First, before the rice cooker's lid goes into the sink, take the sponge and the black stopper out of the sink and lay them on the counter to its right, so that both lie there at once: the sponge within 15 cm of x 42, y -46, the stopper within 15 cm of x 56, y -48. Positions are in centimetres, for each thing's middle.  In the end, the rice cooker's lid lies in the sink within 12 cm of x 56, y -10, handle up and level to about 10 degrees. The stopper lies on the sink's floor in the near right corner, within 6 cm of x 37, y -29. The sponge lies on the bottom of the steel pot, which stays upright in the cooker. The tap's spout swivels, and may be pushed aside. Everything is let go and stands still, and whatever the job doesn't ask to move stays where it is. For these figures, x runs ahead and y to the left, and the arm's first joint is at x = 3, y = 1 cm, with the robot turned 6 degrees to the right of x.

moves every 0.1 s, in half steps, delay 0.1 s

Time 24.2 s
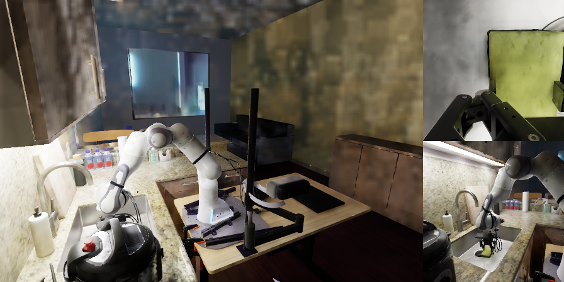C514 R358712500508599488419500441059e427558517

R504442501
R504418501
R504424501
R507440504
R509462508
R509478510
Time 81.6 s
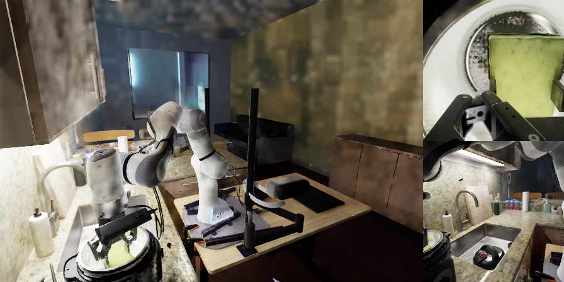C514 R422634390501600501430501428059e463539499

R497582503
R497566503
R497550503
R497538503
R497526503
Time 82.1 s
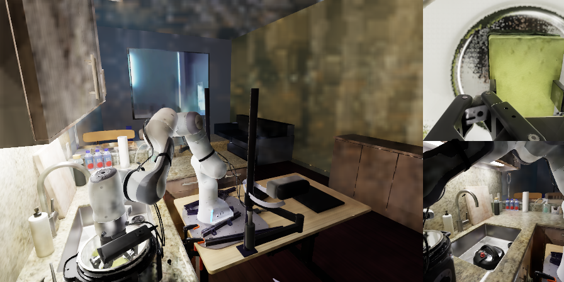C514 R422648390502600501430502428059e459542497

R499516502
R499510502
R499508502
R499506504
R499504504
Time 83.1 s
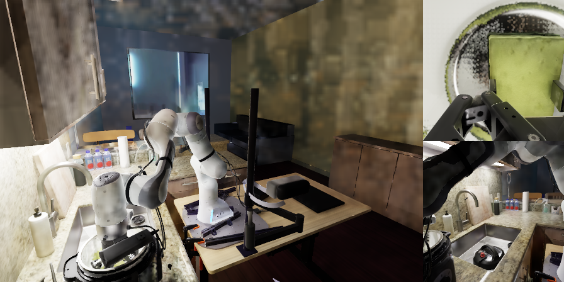C514 R422651391500600500430500428059e460542496

hold
hold
hold
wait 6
R501502498499500498524
R501502498499500498524
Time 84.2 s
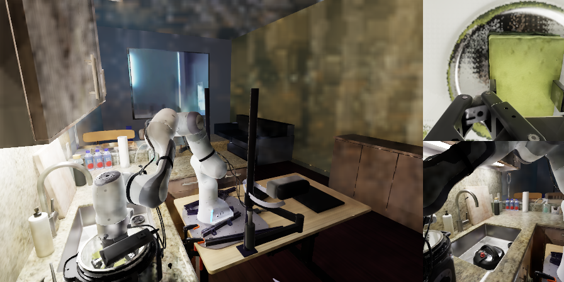C514 R422650391500600500430499428059e460541496

R501502498499500498524
R501502498499500498517
R501502498499500498508
hold
hold
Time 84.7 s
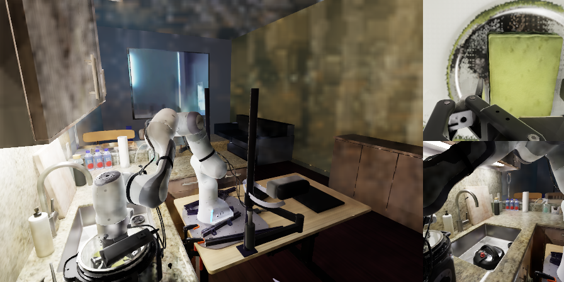C514 R422650391500600500430500428083e460541496

hold
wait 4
R499478496
R499458496
R499422498
R504392505
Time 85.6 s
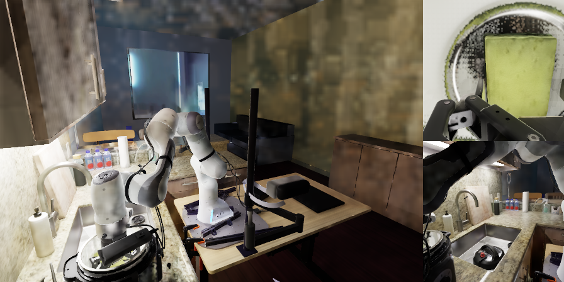C514 R421649390500600498429499429083e460541497

R505366511502498501500
R506352515503496503500
R507348517502496506500
R507352517502496506500
R507372517501496504500
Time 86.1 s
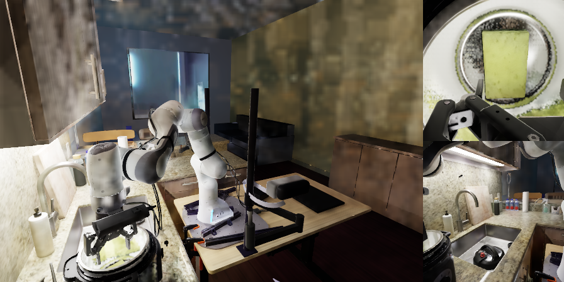C514 R421626389498600497429497430083e465537500

R509392516
R516416520
R523430522
R521454521
R516470518
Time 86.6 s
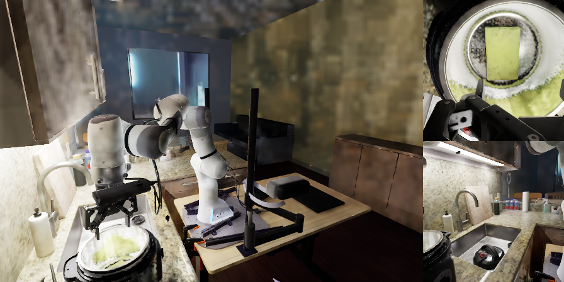C514 R422608390497600496429495430083e469534503

R509484516
R506492515
R506494515
R506494515
R506492513
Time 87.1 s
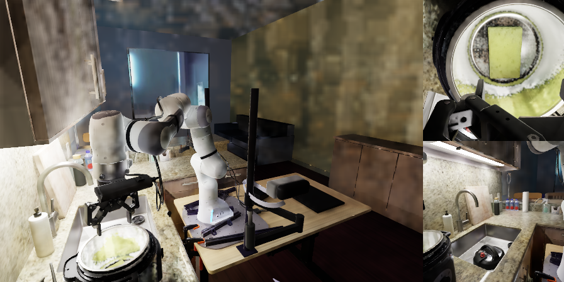C514 R423606391497600497430496429083e470534504

R505492509
R502494506
R501498504
hold
hold
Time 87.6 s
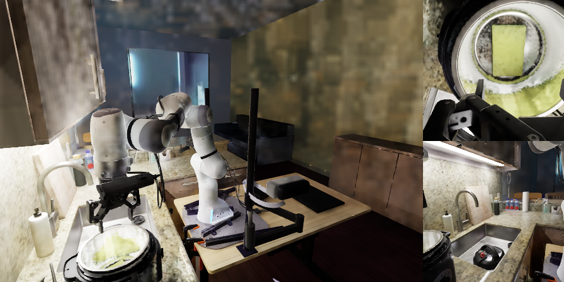C514 R424605392497600498430497428083e470534505

hold
hold
hold
hold
hold
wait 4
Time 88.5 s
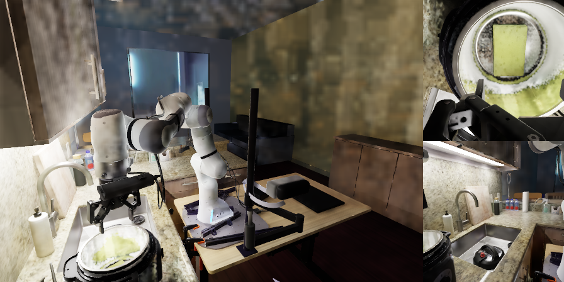C514 R424605392497600498430497428083e470533505

hold
hold
hold
hold
hold
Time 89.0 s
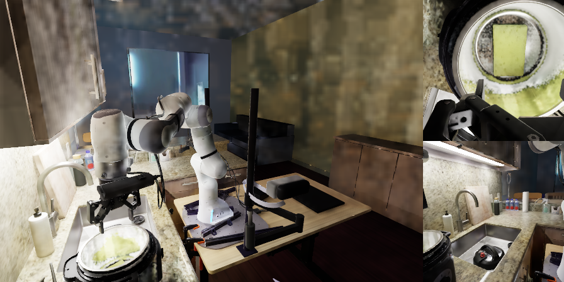C514 R424605392497600498430497428083e470533505

hold
hold
hold
hold
hold
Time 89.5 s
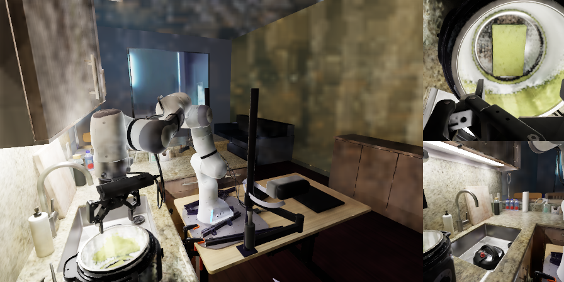C514 R424605392497600498430497428083e470533505

done
